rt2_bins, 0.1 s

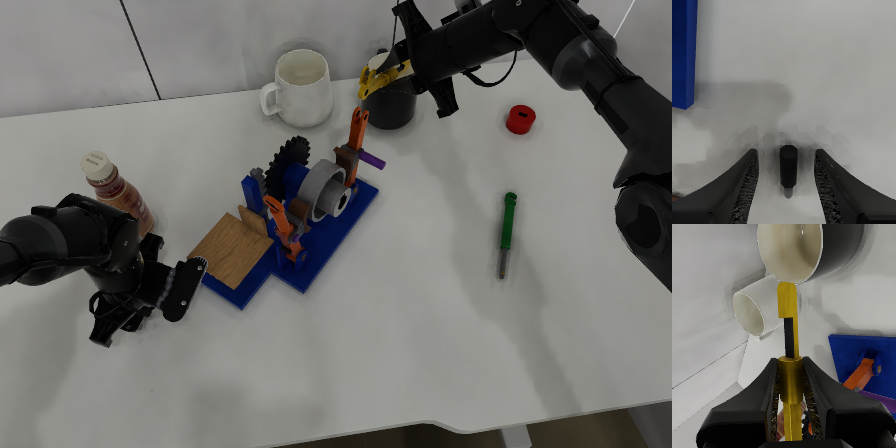R 544 -99 172, 40 55 -73, -65 -39 -65, 16. L 307 250 20, 5 12 -99, -93 37 0, 42. Camera 24 15 687, 50 -4 -86, -8 -100 0

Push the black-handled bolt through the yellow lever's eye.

0 128 128 128 128 128 128 255 128 128 128 129 128 127 255
